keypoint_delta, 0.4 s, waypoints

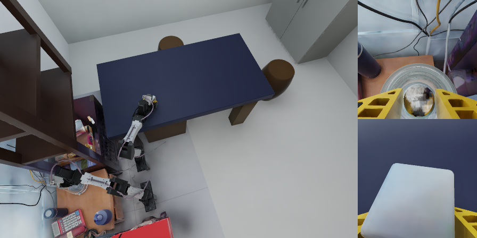R -221 1308 758, 22 44 87, 97 0 -25, 58. L -767 1304 147, -77 63 -14, -20 -2 98, 29. Camera 1568, 0 91 42, 100 0 0

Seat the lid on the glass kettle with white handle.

R501503502507503497497503498 L499510501501499492499498505
